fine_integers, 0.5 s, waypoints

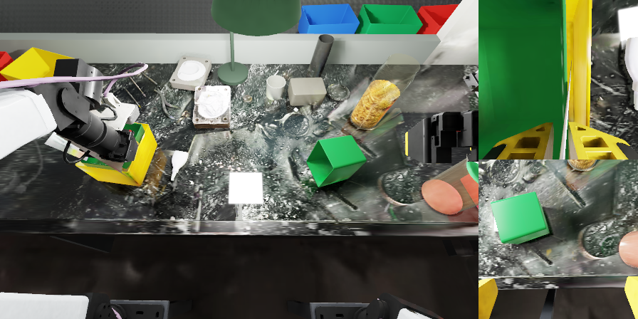R 257 -319 260, 47 1 -88, 0 -100 -1, 94. L 339 271 96, 26 0 -97, -14 -99 -4, 10. Camera 59 -1 553, 50 1 -87, 1 -100 0
25699,-31879,26006,-30376,87,-7667,9388,33872,27076,9573,-30858,2240,-4087,1033

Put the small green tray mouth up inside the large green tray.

25655,-31854,25898,-30379,75,-7687,9436,33903,24076,14573,-31700,1982,-4713,986
